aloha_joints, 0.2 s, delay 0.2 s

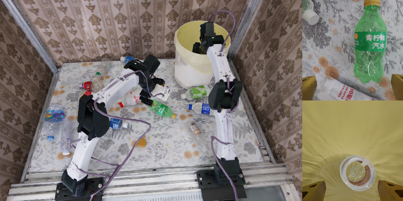R joints -1 148 156 -60 10 11, 625 -333 169, 60 -17 -78, -26 -97 1, 58. L joints -43 134 129 -67 15 85, 381 -58 128, 6 -38 -92, -79 55 -27, 84. Camera -117 -11 860, 54 -2 -84, -7 -100 -2
[-0.742, 2.338, 2.250, -1.176, 0.253, 1.488, 0.91, -0.015, 2.583, 2.716, -1.041, 0.174, 0.200, 0.62]

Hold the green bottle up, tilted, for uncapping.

[-0.742, 2.364, 2.245, -1.165, 0.254, 1.536, 0.90, -0.017, 2.592, 2.732, -1.085, 0.159, 0.210, 0.63]
